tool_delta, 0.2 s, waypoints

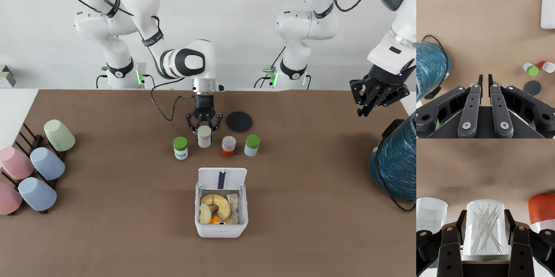R 6 844 623, 3 73 -69, 100 -2 1, 45. L 406 516 474, 1 100 -3, -99 1 13, 12. Camera 889, 2 81 59, 100 -2 0

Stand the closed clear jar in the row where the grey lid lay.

R482499522496497492460 L500500500500500500501
